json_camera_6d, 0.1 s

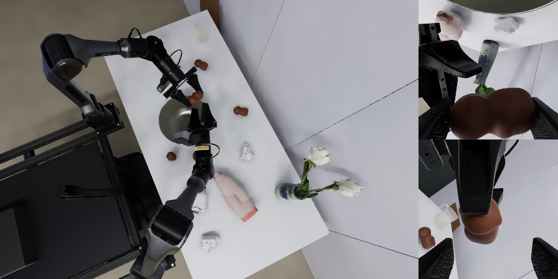R -34 -108 778, -7 -99 11, 56 -13 -82, 65. L -55 -151 786, 63 71 31, 57 -70 44, 64. Camera 953, 0 -23 -97
{"right": {"position": [-0.034, -0.108, 0.778], "rotation": [-0.824, -0.005, -0.567, 0.562, -0.135, -0.816], "gripper": 0.065}, "left": {"position": [-0.055, -0.151, 0.786], "rotation": [-0.525, 0.099, 0.845, 0.569, -0.698, 0.436], "gripper": 0.064}}

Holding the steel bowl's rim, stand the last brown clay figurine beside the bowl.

{"right": {"position": [-0.038, -0.127, 0.785], "rotation": [-0.817, -0.008, -0.577, 0.570, -0.165, -0.805], "gripper": 0.067}, "left": {"position": [-0.055, -0.151, 0.786], "rotation": [-0.526, 0.099, 0.845, 0.569, -0.698, 0.436], "gripper": 0.023}}
